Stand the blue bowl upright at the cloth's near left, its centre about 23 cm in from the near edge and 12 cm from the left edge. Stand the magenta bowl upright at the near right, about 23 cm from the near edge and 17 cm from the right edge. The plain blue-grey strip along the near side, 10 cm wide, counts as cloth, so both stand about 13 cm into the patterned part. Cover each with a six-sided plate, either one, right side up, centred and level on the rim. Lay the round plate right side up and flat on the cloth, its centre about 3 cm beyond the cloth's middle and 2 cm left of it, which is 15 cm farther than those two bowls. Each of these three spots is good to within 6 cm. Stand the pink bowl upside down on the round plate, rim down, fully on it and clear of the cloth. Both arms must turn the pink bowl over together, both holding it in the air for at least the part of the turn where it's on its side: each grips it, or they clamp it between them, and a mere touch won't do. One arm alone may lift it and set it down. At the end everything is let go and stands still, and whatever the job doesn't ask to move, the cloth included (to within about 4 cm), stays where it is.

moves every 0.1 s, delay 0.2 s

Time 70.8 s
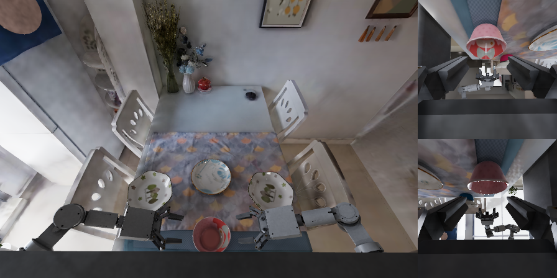C550 R525685293413548498502500400068e618637222 L476685292587549502498500600066e371635221 E500548

R500503500e500503499 L500502500e499504501
R500502500e500504499 L500503500e499505501
R500503500e501505499 L500503500e499506501
R500504500e501504499 L500504500e500504501
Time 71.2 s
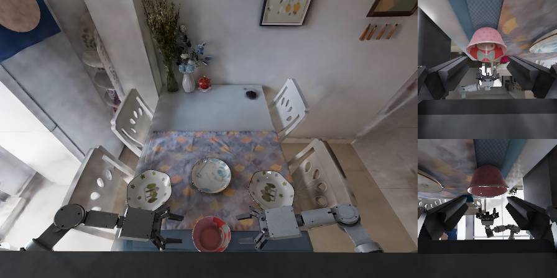C549 R522682296413549499501500400068e614634224 L473682295587549501499500600066e368633225 E500548

R500503500e500503499 L500502500e500503501
R500502500e500504499 L500502500e499504501
R500502500e500505499 L500503500e499505501
R500503500e500506499 L500503500e499506501
